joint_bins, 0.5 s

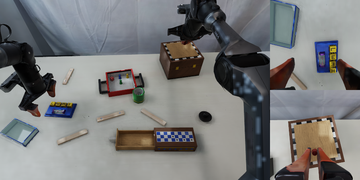R joints 6 134 -132 -4 64 10, 581 -253 176, 51 -3 -86, -5 -100 0, 8. L joints 7 110 -74 2 62 -78, 346 302 80, -3 5 -100, 97 -24 -4, 89. Camera -75 -37 592, 68 0 -73, -3 -100 -3

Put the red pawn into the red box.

160 109 158 112 115 163 0 165 104 163 123 115 188 230
